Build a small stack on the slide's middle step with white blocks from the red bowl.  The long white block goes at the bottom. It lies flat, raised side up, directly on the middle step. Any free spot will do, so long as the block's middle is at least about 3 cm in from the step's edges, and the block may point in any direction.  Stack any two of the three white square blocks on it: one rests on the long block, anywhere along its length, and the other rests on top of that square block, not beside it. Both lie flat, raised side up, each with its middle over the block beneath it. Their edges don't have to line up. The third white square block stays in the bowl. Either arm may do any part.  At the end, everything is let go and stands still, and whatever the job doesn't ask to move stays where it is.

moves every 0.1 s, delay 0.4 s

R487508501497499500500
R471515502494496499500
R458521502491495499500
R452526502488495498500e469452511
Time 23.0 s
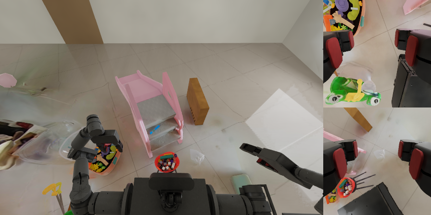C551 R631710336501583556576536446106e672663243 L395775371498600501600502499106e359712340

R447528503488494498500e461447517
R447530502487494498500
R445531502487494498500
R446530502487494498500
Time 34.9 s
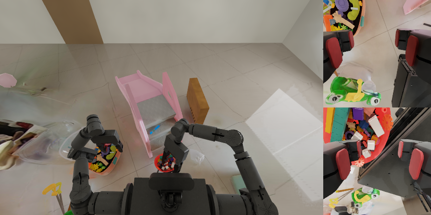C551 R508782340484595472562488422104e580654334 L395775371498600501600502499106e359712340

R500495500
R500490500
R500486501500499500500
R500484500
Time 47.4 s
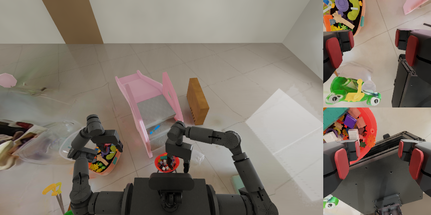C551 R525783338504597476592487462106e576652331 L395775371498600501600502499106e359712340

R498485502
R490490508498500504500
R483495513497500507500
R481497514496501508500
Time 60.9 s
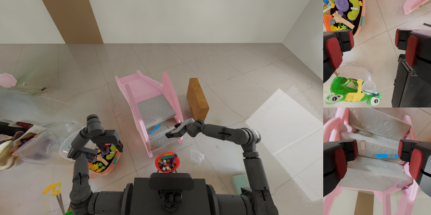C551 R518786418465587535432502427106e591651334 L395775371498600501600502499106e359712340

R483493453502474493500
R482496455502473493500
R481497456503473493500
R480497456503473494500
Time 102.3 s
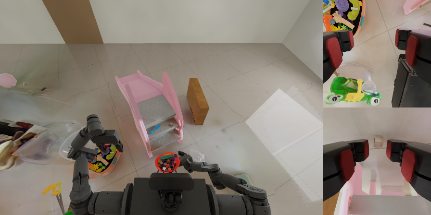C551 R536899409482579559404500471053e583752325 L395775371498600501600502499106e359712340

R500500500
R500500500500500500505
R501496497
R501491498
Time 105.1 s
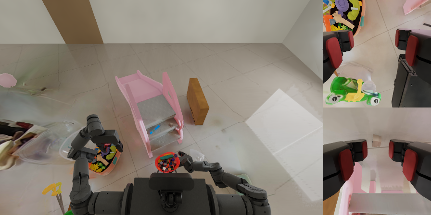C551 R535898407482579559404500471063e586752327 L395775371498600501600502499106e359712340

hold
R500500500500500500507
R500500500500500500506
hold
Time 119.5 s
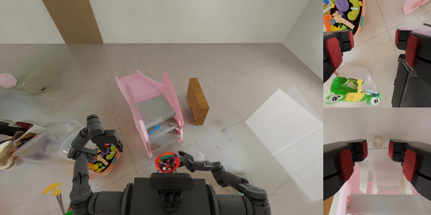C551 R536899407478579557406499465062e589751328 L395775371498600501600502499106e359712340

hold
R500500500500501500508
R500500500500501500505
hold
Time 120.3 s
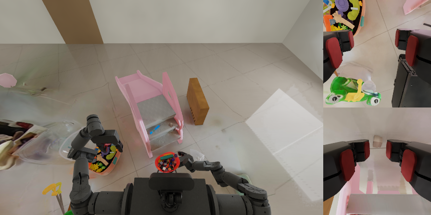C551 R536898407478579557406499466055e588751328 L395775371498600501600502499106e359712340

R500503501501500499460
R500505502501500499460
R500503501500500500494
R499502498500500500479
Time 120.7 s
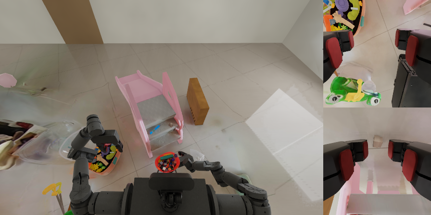C551 R536898407479579557406499466061e588751328 L395775371498600501600502499106e359712340

R500498500
R499494499
R502489500500496500500
R503485500500492500499
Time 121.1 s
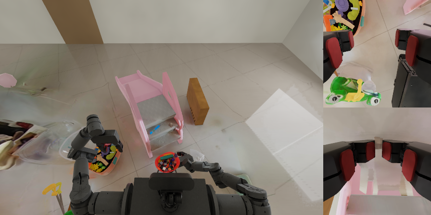C551 R536899408479579558406501466006e586752326 L395775371498600501600502499106e359712340

R504481501501489500499
R505478501501487501499
R506487501500492500499
R502496501
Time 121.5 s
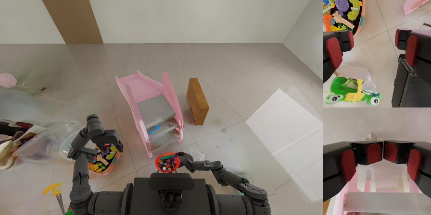C551 R534897407477579557407500463001e589751329 L395775371498600501600502499106e359712340

hold
hold
hold
hold
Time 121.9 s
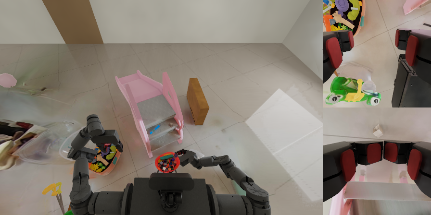C551 R538889409470578555413501450001e603744336 L395775371498600501600502499106e359712340

R500501500501495500540
R500501500501490499540
R500501499501488498540
R501502499501488498540
R500501500501488498540
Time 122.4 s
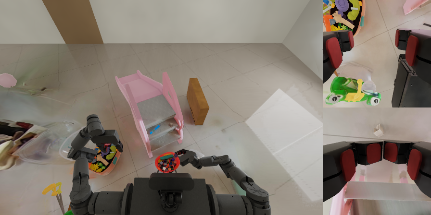C551 R538889409470578555413501450001e603744336 L395775371498600501600502499106e359712340

R500502499501488498530e505500500
R500503499502488498524
R499502499502487498507
R500505499501488498500
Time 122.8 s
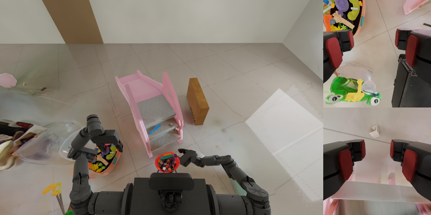C551 R536890407461578549425503434081e607744336 L395775371498600501600502499106e359712340

R501507498501487498500
R501512497500492498500
R500513501501497499500
R500512500
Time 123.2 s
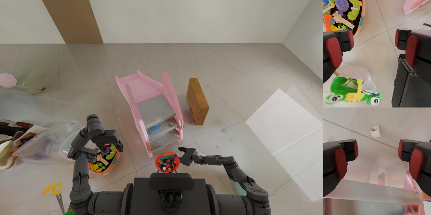C551 R536891407455578543438507422106e610746334 L395775371498600501600502499106e359712340

R499509499
R499505500
R499502500
hold
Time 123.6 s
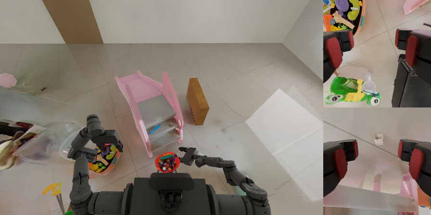C551 R539896408455579541443509418106e610751330 L395775371498600501600502499106e359712340

hold
hold
hold
hold
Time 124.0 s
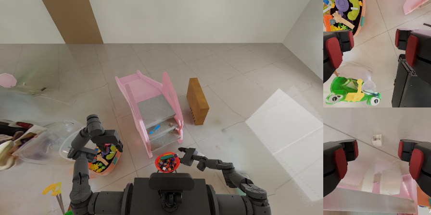C551 R538897408454579540444509418106e608753328 L395775371498600501600502499106e359712340

R500501500499499501500
R500502500
hold
R500500500500500500500
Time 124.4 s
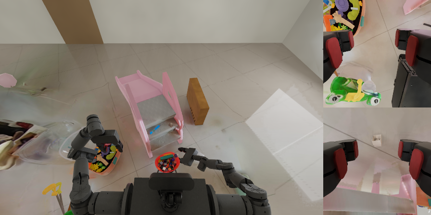C551 R538897407454579540444509418106e608753328 L395775371498600501600502499106e359712340

R500500500
hold
hold
hold
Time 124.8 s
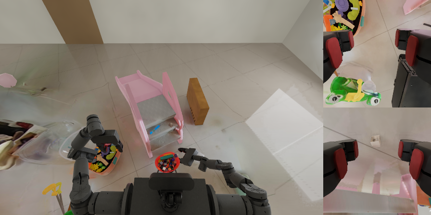C551 R537898407453579540443507418106e607753328 L395775371498600501600502499106e359712340

hold
hold
hold
hold
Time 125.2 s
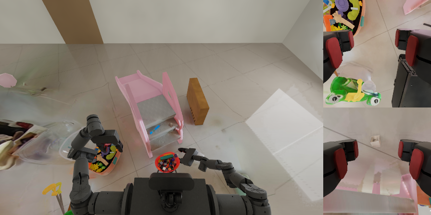C551 R537898407453579540443507418106e607753328 L395775371498600501600502499106e359712340

R501498503499503499460
R501497505499506498460
R502498504499505499500
R501498503500503500496e488490509
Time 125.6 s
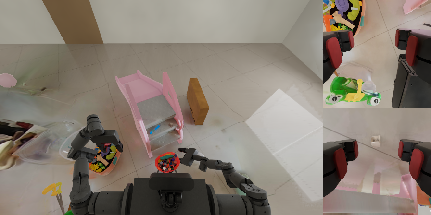C551 R538898407453579539443507418106e607753328 L395775371498600501600502499106e359712340

R500500502500502500492e488493506
R500500503500501500512
R500502500
R500503501
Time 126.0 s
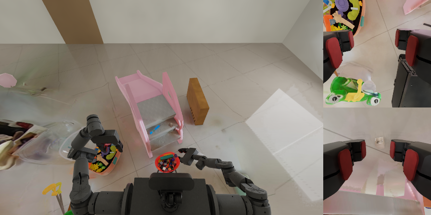C551 R540898408456580540439507421070e607752329 L395775371498600501600502499106e359712340

R500504500500500500508
R499503499e490501498
Re492499500
R499498502500500500507
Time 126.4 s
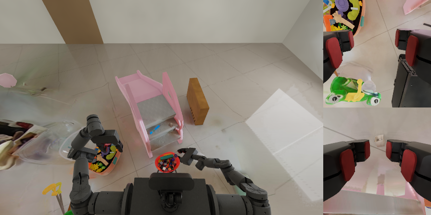C551 R539898409457580541438507422056e604751330 L395775371498600501600502499106e359712340

R499498500
hold
hold
hold
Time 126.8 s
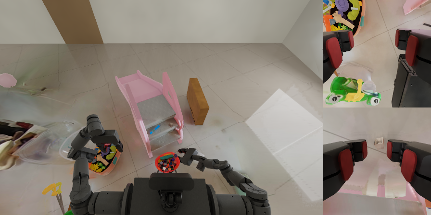C551 R539899409457580541438506422060e602751329 L395775371498600501600502499106e359712340

R500500500500500500508
hold
hold
R499500500500500500508
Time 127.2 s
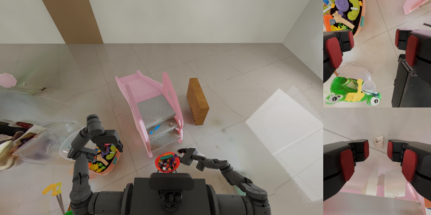C551 R539899408457580541438507422059e602751330 L395775371498600501600502499106e359712340

hold
hold
R500500500500500500509
hold
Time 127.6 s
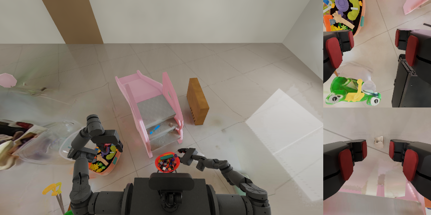C551 R539899409457580541438507422062e602751330 L395775371498600501600502499106e359712340

hold
R500500500500500500511
hold
hold
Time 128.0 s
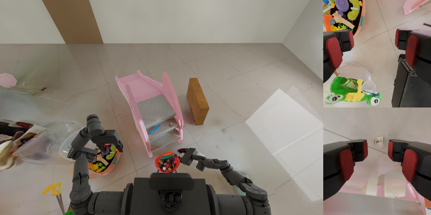C551 R539899409457580541438507422060e602751330 L395775371498600501600502499106e359712340

R500500500500500500508
hold
hold
R500500500500500500508
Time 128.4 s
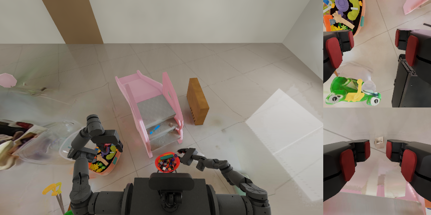C551 R539899409457580541438507422057e602751330 L395775371498600501600502499106e359712340

hold
hold
R500500500500500500508
hold
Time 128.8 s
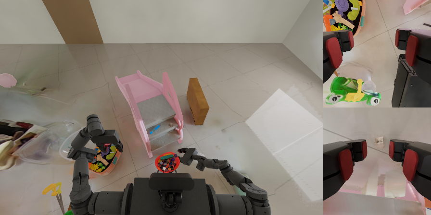C551 R539899409457580541438507422064e602751330 L395775371498600501600502499106e359712340

hold
R500500500500500500507
hold
hold
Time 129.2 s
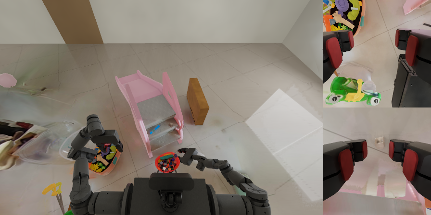C551 R539899409457581541438507422056e602751330 L395775371498600501600502499106e359712340

R500500499500500500507
hold
hold
R500500500500500500506
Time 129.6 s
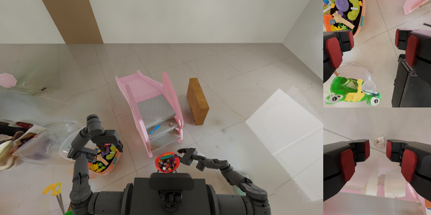C551 R539899409457581541438507422050e602751330 L395775371498600501600502499106e359712340

R500500500500500500505
hold
R500500500500500500506
R500500500500500500508
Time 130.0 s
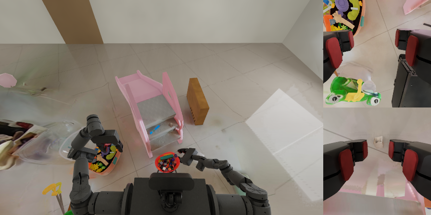C551 R538899408457580541438507422063e602751330 L395775371498600501600502499106e359712340

hold
hold
R500500500500500500507
hold
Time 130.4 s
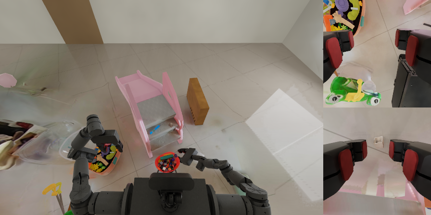C551 R539899408457580541438507422059e602751330 L395775371498600501600502499106e359712340

hold
R500500500500500500507
hold
R500500500500500500505
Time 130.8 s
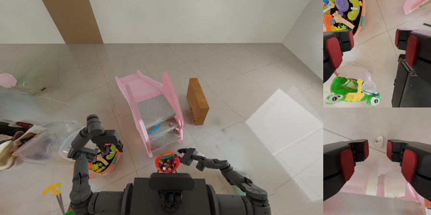C551 R539899408457580541438507422056e602751330 L395775371498600501600502499106e359712340

R500500500500500500508
hold
hold
R500500500500500500507
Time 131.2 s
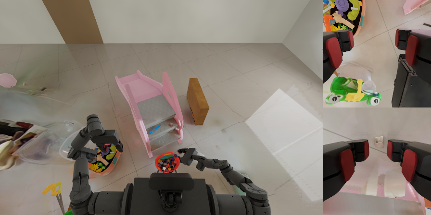C551 R539899408457580541438507422054e602751330 L395775371498600501600502499106e359712340

hold
hold
R500500500500500500507
hold
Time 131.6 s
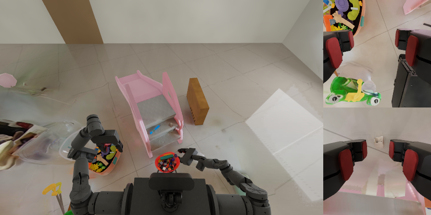C551 R539899409457580541438507422060e602751330 L395775371498600501600502499106e359712340

hold
R500500500500500500508
hold
hold
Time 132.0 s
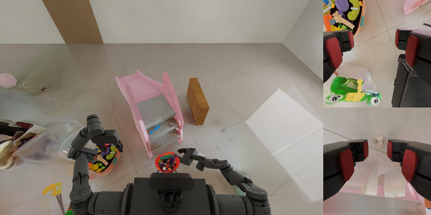C551 R539899409457580541438507422055e602751330 L395775371498600501600502499106e359712340

R500500500500500500509
hold
hold
R500500500500499500511
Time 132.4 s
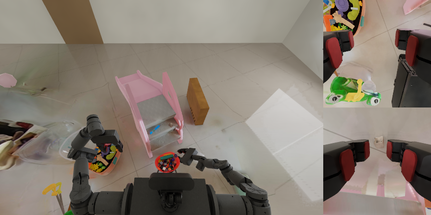C551 R539899409457580541438507422058e602751330 L395775371498600501600502499106e359712340

hold
hold
R500500500500500500510
hold
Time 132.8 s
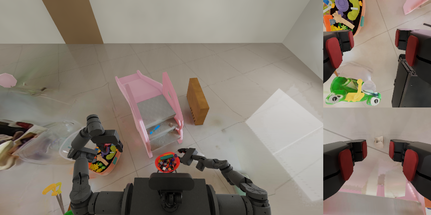C551 R539899409457580541438507422065e602751330 L395775371498600501600502499106e359712340

hold
R500500500500500500510
hold
hold
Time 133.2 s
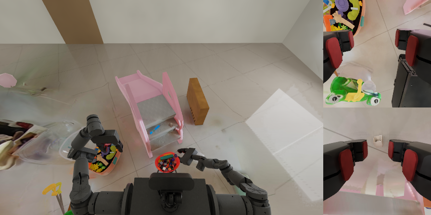C551 R538898408456580541439507421061e602751330 L395775371498600501600502499106e359712340

R500500500500500500508
hold
hold
R499501500500500500508
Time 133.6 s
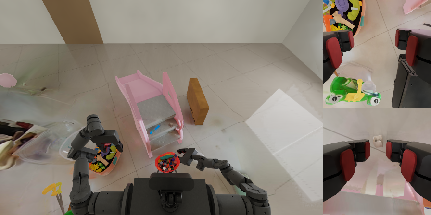C551 R538898408456580540439507421057e602751330 L395775371498600501600502499106e359712340

R498501500
R497500499
R498500499501500500507
R498501500
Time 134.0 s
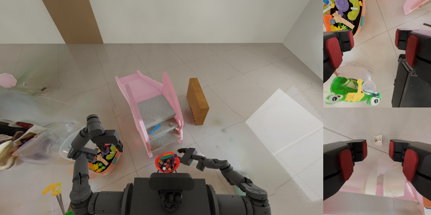C551 R538899408457580540439507421064e602751330 L395775371498600501600502499106e359712340

hold
R498501500500500501506
R498499500
R500500500
